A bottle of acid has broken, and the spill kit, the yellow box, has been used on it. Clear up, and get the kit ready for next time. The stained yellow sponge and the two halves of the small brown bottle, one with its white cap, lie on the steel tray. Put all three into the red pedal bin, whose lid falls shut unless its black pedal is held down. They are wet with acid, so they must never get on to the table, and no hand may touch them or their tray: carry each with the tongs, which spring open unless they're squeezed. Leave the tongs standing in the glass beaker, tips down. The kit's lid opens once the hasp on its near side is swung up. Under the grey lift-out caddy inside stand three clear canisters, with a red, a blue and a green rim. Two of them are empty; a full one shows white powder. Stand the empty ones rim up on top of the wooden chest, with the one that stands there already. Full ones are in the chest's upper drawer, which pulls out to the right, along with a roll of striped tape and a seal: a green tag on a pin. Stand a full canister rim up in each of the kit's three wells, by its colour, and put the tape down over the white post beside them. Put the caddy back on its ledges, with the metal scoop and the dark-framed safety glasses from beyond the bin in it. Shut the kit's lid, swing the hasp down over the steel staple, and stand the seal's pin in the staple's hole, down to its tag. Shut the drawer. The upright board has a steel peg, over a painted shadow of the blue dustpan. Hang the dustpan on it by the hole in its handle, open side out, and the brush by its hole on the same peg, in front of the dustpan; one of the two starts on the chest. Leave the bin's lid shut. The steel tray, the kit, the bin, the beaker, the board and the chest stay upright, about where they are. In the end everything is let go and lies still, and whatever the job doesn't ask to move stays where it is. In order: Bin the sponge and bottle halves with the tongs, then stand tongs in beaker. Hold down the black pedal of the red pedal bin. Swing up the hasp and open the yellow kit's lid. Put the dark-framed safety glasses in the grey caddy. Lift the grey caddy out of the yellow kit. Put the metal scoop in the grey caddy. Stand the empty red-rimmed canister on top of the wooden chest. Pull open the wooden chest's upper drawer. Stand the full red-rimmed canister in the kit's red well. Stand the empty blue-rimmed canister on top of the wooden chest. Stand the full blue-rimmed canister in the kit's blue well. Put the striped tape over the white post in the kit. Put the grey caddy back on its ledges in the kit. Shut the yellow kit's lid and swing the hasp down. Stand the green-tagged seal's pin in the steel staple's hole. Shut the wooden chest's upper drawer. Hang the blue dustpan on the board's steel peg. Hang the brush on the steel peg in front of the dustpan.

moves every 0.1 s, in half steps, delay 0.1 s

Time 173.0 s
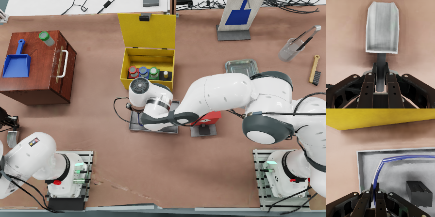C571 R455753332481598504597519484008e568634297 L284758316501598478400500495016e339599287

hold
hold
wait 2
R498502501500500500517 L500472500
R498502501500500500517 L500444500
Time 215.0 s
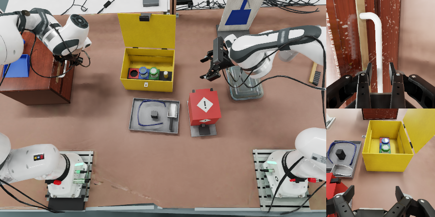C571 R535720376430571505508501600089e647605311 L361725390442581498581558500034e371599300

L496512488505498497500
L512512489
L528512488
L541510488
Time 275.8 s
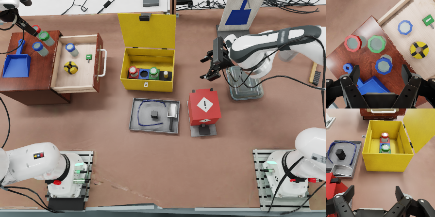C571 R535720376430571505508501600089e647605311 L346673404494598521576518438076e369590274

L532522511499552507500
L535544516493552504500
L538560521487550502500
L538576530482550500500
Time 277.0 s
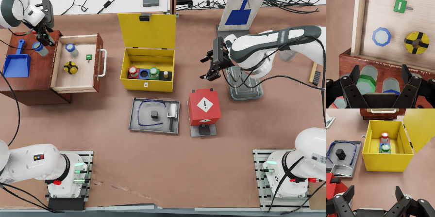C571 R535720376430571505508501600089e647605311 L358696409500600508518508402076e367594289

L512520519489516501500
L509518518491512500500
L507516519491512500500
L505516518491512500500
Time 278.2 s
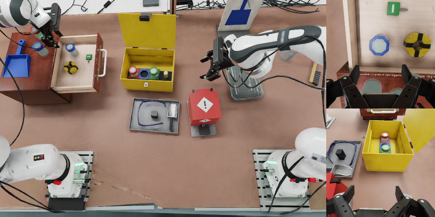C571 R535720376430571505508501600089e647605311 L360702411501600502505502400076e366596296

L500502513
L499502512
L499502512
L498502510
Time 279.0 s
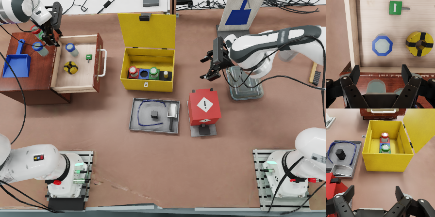C571 R535720376430571505508501600089e647605311 L360703413501600500504500400076e366598299

L501496497
L501498497
L501498497
L500498496
L500498496
L500498496
L500498496
L500498496
L500498496
L500498496
L500498496
L500498496
L500498496
L500498496
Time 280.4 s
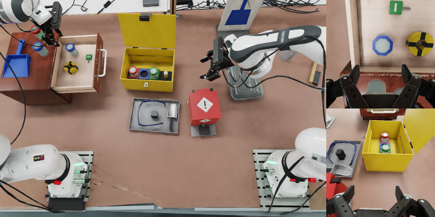C571 R535720376430571505508501600089e647605311 L360702413501600500504500400076e366598299

L500500496
L500502496
L500502496
hold
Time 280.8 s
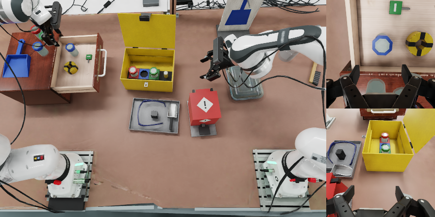C571 R535720376430571505508501600089e647605311 L360702412500600500504500400076e366598298

hold
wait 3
L519504506
L538508508
L545522509500498500500
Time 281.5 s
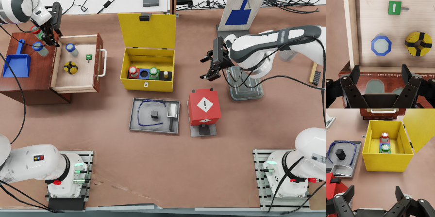C571 R535720376430571505508501600089e647605311 L361702412500600500505500400076e367598298

L546534511
L530548511
L516560514
L506566517
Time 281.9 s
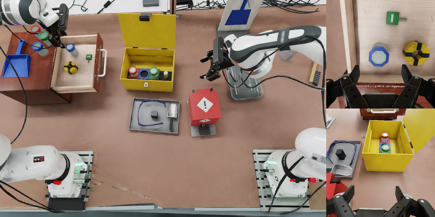C571 R535720376430571505508501600089e647605311 L367706411500600499505499400076e368598299

L503566519
L504554521
L502546521
L502538521
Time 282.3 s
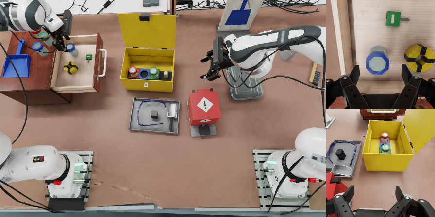C571 R535720376430571505508501600089e647605311 L367713411500600499505499400076e368599301

L502534521
L503534519
L502534517
L501532515
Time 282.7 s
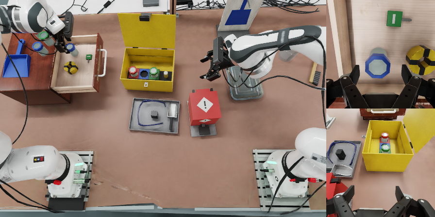C571 R535720376430571505508501600089e647605311 L367715411500600499505499400076e367600302

L501530515
L500528513
L501524515
L502522517
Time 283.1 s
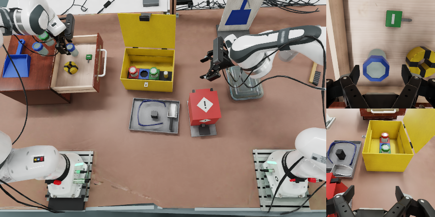C571 R535720376430571505508501600089e647605311 L367717410500600499505499400076e367600302

L500518518
L501518520
L501516520
L501516520
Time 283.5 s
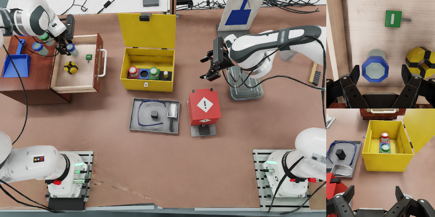C571 R535720376430571505508501600089e647605311 L367718410500600499505499400076e367600302

L500516518
L500512513
L499504512499500498460
L498498510500500500460
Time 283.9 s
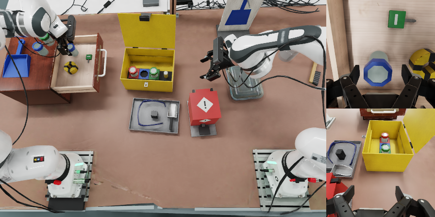C571 R535720376430571505508501600089e647605311 L368720411500600500505500400074e367601304

L500494509500500500460
L502494504500500500460
L502496499499500498460
L501498497499500498460
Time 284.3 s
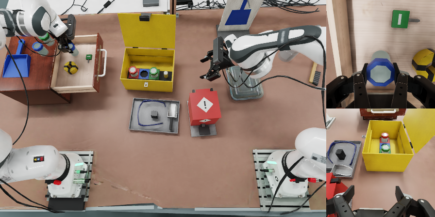C571 R535720376430571505508501600089e647605311 L368720413500600501505501400046e367601304

L500496496499500498460
L501496497
L503498496
L503498496
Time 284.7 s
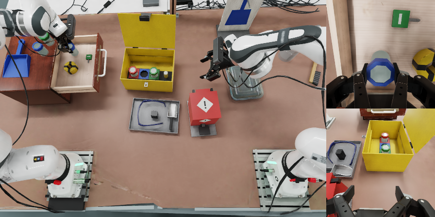C571 R535720376430571505508501600089e647605311 L367720412500600500505500400046e367601304

L503498496
L501498497
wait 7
L502472499
L501444497
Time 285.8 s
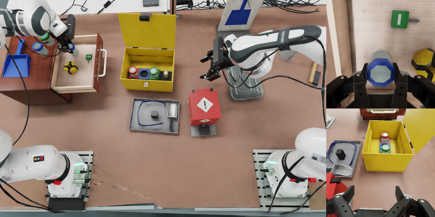C571 R535720376430571505508501600089e647605311 L367720412501600500505500400046e367601304

L501402497
L500368496
L512360489
L525368483
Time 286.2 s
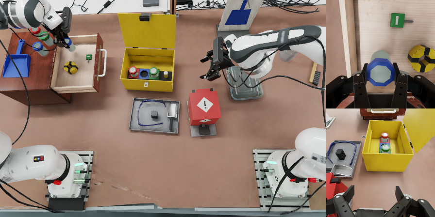C571 R535720376430571505508501600089e647605311 L368705413501600500505499400046e368599300

L552408474501502502490
L571448467501504502490
L576476468
L583496465501502502490
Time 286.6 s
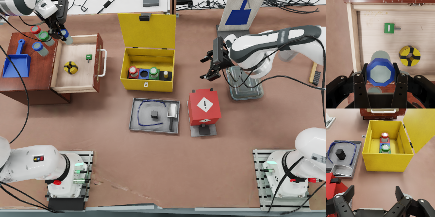C571 R535720376430571505508501600089e647605311 L376692411502600500502500400046e370596294

L584504458
L586506452501500502490
L564502459
L564500459502498504490
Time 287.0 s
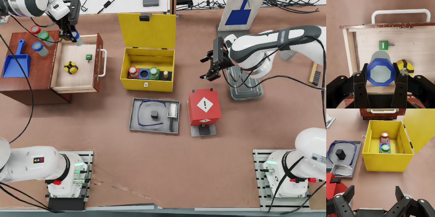C571 R535720376430571505508501600089e647605311 L390692407502600499498499400046e372595292

L566498458504498503490
L576500455504500503490
L561500460
L565500460
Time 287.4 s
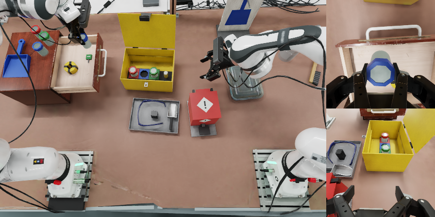C571 R535720376430571505508501600089e647605311 L399692403502600498496498400046e374594291

L568500461504498504490
L578502459504500503490
L562502464
L562504462505498502490
